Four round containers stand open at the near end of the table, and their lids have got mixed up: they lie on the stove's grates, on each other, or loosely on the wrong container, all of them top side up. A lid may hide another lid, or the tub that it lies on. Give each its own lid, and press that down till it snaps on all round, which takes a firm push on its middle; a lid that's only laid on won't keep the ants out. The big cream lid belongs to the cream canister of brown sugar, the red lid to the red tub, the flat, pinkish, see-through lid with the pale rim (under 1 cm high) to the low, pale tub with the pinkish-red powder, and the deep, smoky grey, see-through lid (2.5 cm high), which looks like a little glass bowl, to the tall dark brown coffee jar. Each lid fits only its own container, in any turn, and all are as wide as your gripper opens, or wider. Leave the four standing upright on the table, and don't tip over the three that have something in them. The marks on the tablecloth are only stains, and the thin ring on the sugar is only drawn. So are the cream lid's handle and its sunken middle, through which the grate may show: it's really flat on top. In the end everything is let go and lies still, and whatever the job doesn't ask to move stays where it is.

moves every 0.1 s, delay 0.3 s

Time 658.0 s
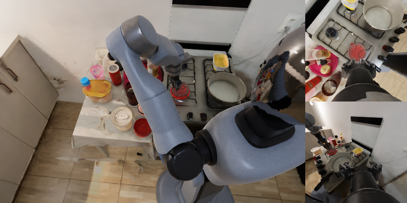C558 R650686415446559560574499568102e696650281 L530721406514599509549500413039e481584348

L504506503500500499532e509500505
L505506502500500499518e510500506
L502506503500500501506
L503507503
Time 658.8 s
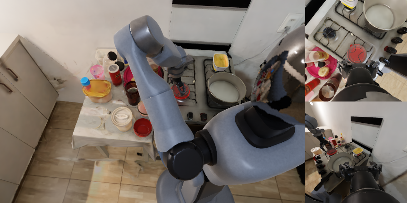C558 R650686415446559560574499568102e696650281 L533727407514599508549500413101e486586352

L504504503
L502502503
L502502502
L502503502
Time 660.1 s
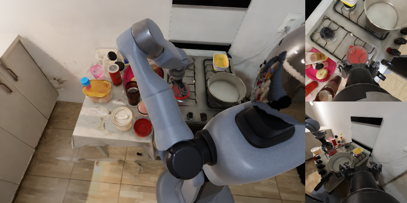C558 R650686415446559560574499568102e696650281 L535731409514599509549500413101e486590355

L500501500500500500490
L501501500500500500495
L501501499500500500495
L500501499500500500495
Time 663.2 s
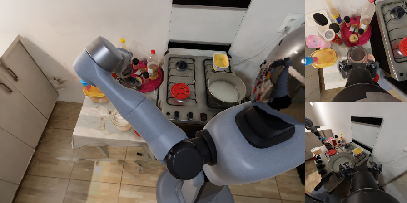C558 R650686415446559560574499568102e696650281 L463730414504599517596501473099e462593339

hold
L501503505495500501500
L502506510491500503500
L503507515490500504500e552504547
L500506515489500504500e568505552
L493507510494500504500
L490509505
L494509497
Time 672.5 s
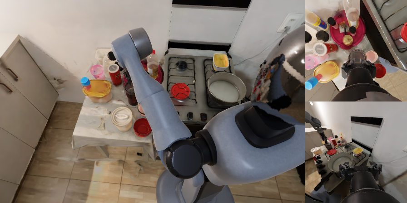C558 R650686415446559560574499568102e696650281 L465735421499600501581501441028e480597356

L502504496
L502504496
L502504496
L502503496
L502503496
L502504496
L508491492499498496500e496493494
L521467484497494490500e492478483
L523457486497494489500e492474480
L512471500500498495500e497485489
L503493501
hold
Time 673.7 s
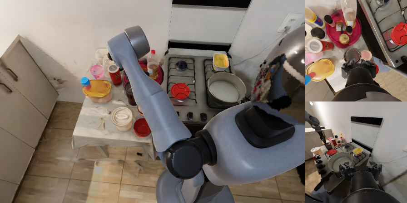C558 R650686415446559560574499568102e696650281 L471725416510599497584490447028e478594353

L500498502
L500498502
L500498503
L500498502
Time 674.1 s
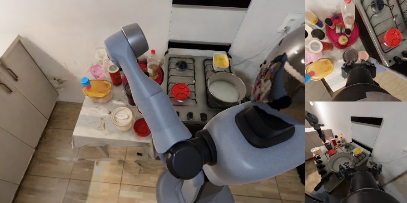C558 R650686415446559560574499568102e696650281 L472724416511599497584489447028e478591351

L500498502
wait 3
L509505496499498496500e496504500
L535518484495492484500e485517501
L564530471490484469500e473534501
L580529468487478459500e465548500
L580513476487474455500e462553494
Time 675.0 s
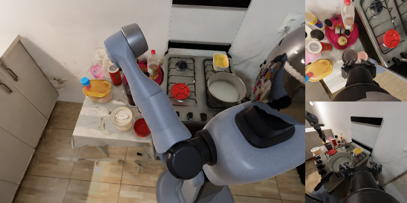C558 R650686415446559560574499568102e696650281 L479726414521598496585479451028e474596351

L566497489489473455500e463554489
L543487501491474460500e468549485
L521485507493478469500e476539485
L506489507496486481500e486523489
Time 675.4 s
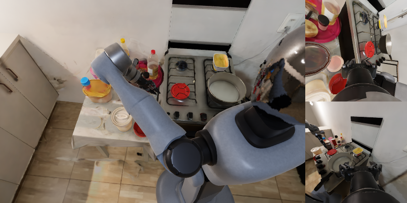C558 R650686415446559560574499568102e696650281 L512731405578563500563423489028e461613349

L501496504499494493500e494509495
L500499502
hold
hold
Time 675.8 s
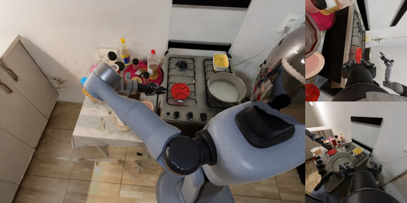C558 R650686415446559560574499568102e696650281 L517726407591538515537407506028e454625345

hold
L506503501
L513507502
L517509501
L515508500e515500515
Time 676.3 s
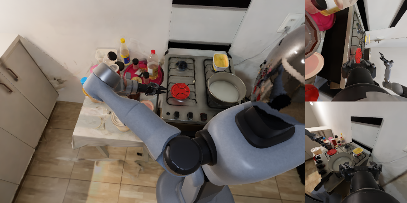C558 R650686415446559560574499568102e696650281 L517726408591538516537407505028e454625346

L510505500e516497515
L507505498
L506504500
L507504500
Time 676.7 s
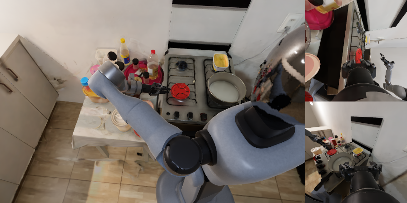C558 R650686415446559560574499568102e696650281 L524729408591537515537407505028e457626349

L507503499
L505503500e509499507
L505503500e509499508
L504503499
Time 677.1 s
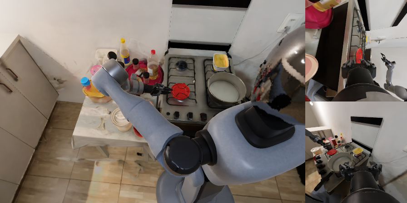C558 R650686415446559560574499568102e696650281 L525730409591538516537407505028e460626351

L504502500
L503502500
L502501499
hold
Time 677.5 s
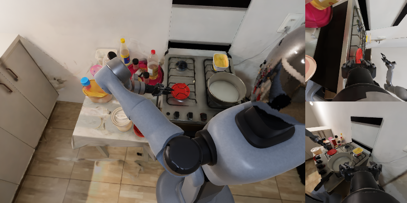C558 R650686415446559560574499568102e696650281 L527731409591538516537407506028e462626352

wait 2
L501501500500500500492
L500501500500500500492
L500501500500500500484
L500500500500500500486
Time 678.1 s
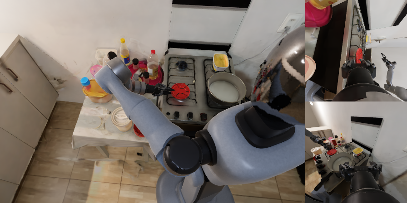C558 R650686415446559560574499568102e696650281 L528731409591538516537407505026e462626353

L500500500500500500488
L500500500500500500491
L500500500500500500495
L500500500500500500495
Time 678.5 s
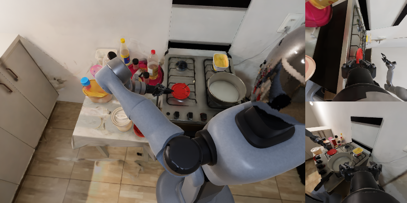C558 R650686415446559560574499568102e696650281 L528731409591537515537407506013e462626353

L500500500500500500495
hold
hold
hold
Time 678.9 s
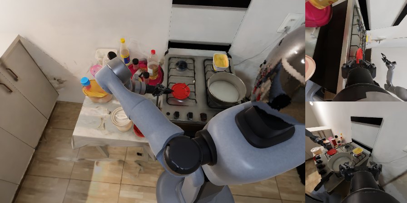C558 R650686415446559560574499568102e696650281 L528731409591537515537407506013e462625353

L500495500
L500490500
L500480500
L499474499
L499471499500500500492
L499472498500500500493
L500483498499500500493
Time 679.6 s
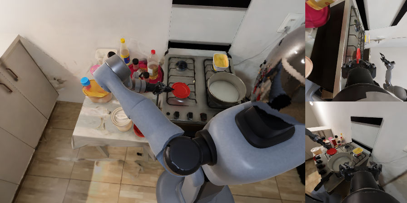C558 R650686415446559560574499568102e696650281 L528724409591538515537407505009e461620351

L500494499499500500495e503494501
L500501498499500500495
hold
hold
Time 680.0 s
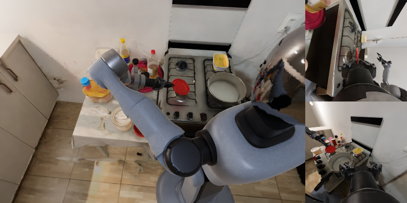C558 R650686415446559560574499568102e696650281 L528717409591538515538407506007e461613349

hold
L492498501501499500493e498498497
L472496500502497503493e492491489
L443493497503493507493e484481477
L419488493504489510493e477472465
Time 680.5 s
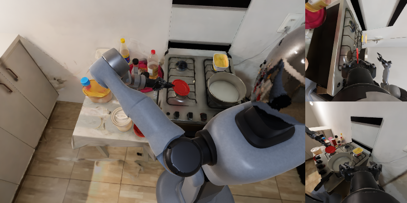C558 R650686415446559560574499568102e696650281 L527716409591538515537407505007e460611348

L403484483505486510493e473469453
L395481471505484509493e471470442
L396481457504482508493e471474432
L406483445505481505493e473481423
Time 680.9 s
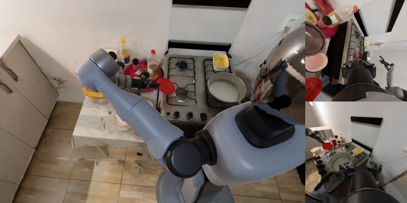C558 R650686415446559560574499568102e696650281 L496711406583547531548412506007e452603334

L424491435505481501493e476492419
L446501430505482496493e479505419
L472509434505484492493e483517422
L495517442505486489493e487528429
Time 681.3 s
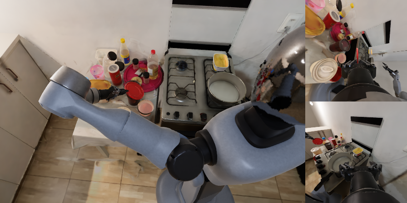C558 R650686415446559560574499568102e696650281 L456705384567550555552416513007e442597305

L517521453506489487493e491536439
L534522466507493486493e493542450
L545519478507496485493e495545462
L548514488507498486493e497542474
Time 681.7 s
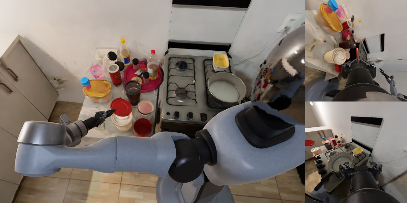C558 R650686415446559560574499568102e696650281 L451711360560536571537408515007e435606276

L545509494506500488493e499535483
L536505497504501491493e500527490
L521502499503501495493e500515495
L508500500e500505498
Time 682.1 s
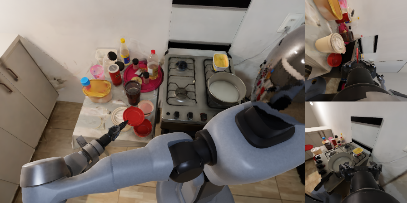C558 R650686415446559560574499568102e696650281 L470718353563517576518402507007e433622263

hold
hold
hold
hold
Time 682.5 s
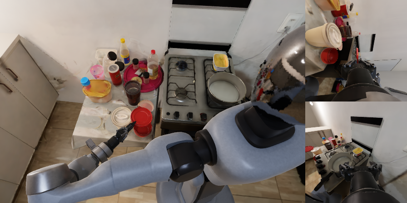C558 R650686415446559560574499568102e696650281 L475718353564512576514401504007e433629261

L499509500e500509499
L496530501e501534495
L494555502501500501493e505561492
L495572501e511575492
L496570499498498501493e516569494
L496548499e513545497
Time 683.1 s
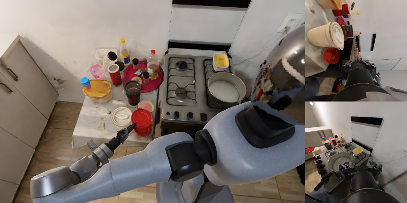C558 R650686415446559560574499568102e696650281 L476730353565511575514401503007e435640260

L494521500e506519499
L495505501
L498500501
hold
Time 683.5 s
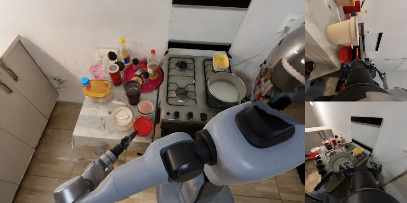C558 R650686415446559560574499568102e696650281 L476750353564513576514401505007e438660258

hold
L499505505
L499509509501500499493
L499511512
L497511511
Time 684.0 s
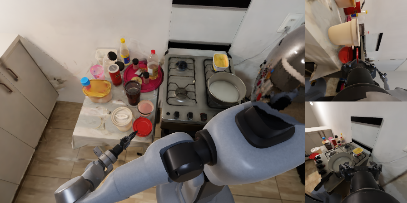C558 R650686415446559560574499568102e696650281 L475750354564513576514401505007e439662258

L497512507
L498513503
L499511500
L498508500
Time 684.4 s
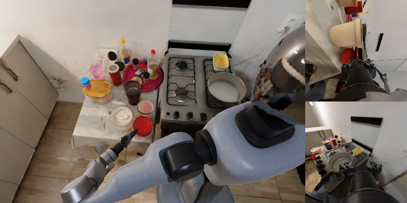C558 R650686415446559560574499568102e696650281 L475755358564511576514401503007e441668259

L498507500
L498504498
L497502496
L497501496
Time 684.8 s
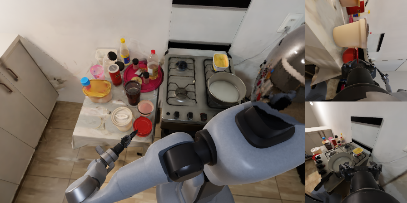C558 R650686415446559560574499568102e696650281 L475758358564511576514401503007e442671260

L496502496
L496501495
L497501495
L498502497
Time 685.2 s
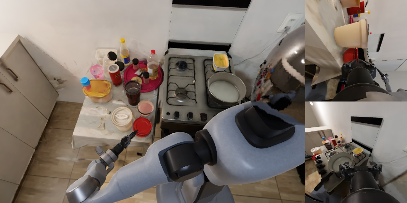C558 R650686415446559560574499568102e696650281 L474758357564511576513401503007e443672260

L499502498
L500502499
L500501499
hold
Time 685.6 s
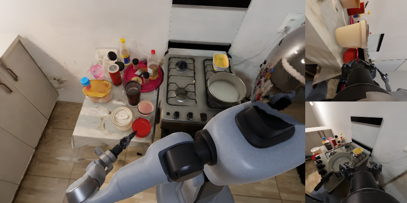C558 R650686415446559560574499568102e696650281 L473758356564511576513401503007e443672260

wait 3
L500501499500500499514
L499501499500500499509
L496500496500500500506
L493498493
L491498490
L491499489
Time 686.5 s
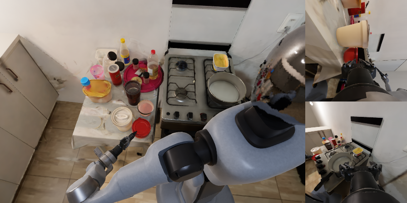C558 R650686415446559560574499568102e696650281 L473759355564511576513401504015e443672260

L494494492
L496490495
L499486498
L500486499
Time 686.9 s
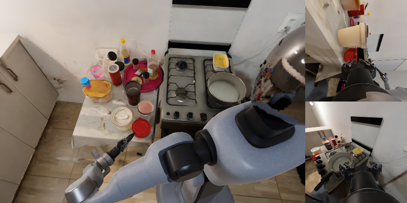C558 R650686415446559560574499568102e696650281 L469757352564512576513401504015e442669260

L501491499
L501497500
hold
hold
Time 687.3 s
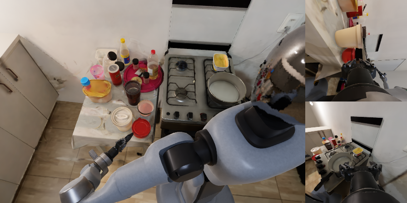C558 R650686415446559560574499568102e696650281 L469753351564512576514401504015e440665259

hold
L502498503501500499512
L504497505501500499512
L505498507497500503509
L505498507493500506500
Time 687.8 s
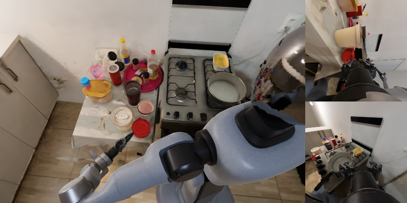C558 R650686415446559560574499568102e696650281 L469753351564511576513401504019e440664258

L507496506490500509500
L510497506487500510500
L512495506486501510500
L512495507487501510500
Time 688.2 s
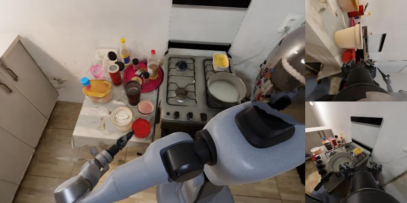C558 R650686415446559560574499568102e696650281 L470754354561525575522404514027e437656258

L512496506487501510500
L512496507487501510500
L512495508487501511500
L512495508487501511500
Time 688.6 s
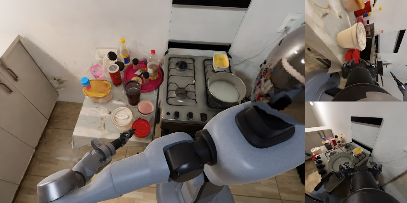C558 R650686415446559560574499568102e696650281 L472754356555551567538414534027e434639259

L512494508487501510500
L511495508487501510500
L511495508487501511500
L511495509488501511500
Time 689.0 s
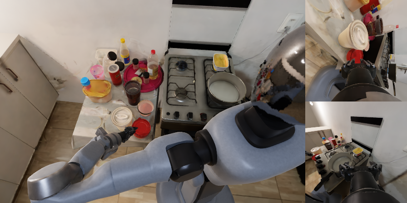C558 R650686415446559560574499568102e696650281 L474755358542575551553434553027e433631260

L513495509488502510500
L511496509487501510500
L510496511488501510500
L509496511488501511500
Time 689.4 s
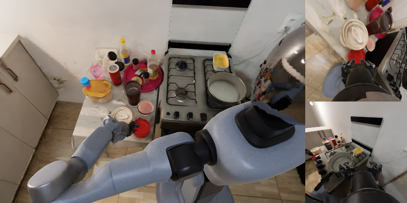C558 R650686415446559560574499568102e696650281 L476755360529589535562454564027e434638261

L508497510488500511500
L509498511488500510500
L508501509488500510500
L506504508488500510500
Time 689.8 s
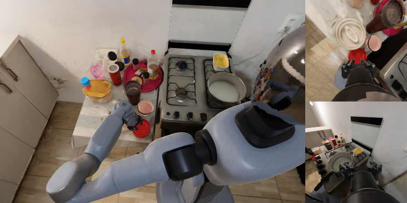C558 R650686415446559560574499568102e696650281 L478754362513598516568480570027e436660268

L503506506493500506500e501505532
L501507504e494490514
L496505500
L499505500
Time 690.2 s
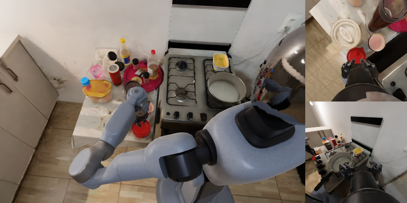C558 R650686415446559560574499568102e696650281 L482756365500600500570500572027e440674283

L499505501
L500506500e494488504
L501504500e493485505
L497502500
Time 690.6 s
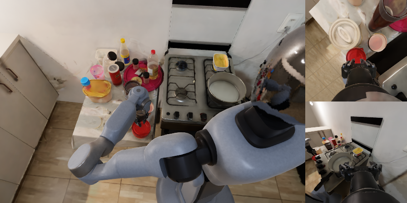C558 R650686415446559560574499568102e696650281 L481757365499600500569500572027e438671285

L499503500
L499504499
L499504499e496491502
L499503499e496490502
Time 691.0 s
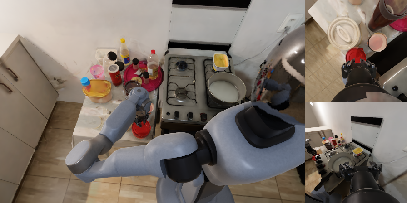C558 R650686415446559560574499568102e696650281 L481759365500600500570500572027e437668287

L497500501
hold
hold
hold
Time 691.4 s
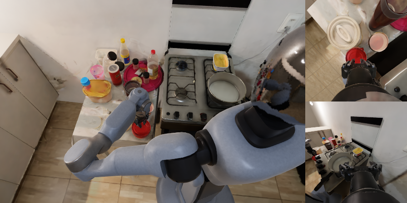C558 R650686415446559560574499568102e696650281 L481760365500600500570500572027e436667287

hold
L500501499
L500502499
L500502499
hold
Le498496500
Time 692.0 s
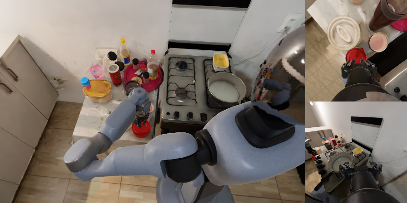C558 R650686415446559560574499568102e696650281 L481760365500600500569500572027e436666287

Le498496500
hold
hold
hold
L499501499
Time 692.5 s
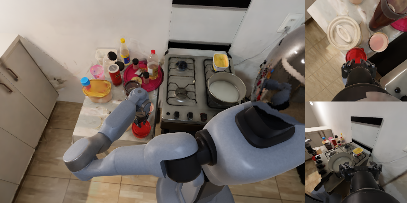C558 R650686415446559560574499568102e696650281 L481760365500600500569500572027e436666288

L499501498
L498501498
L498500498
L498500497e496490500
L498501497e496489500
